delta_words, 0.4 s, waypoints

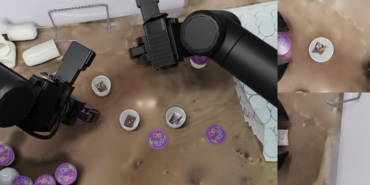R 29 800 451, -11 90 42, 97 -1 26, 55. L -131 799 294, 17 94 30, 86 0 -50, 55. Camera 828, 0 92 39, 100 0 0

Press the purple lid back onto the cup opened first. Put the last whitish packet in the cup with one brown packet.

R left 2 down 9 near 1 tipaway 0 open 1 L left 5 down 14 tipaway 0 open 1
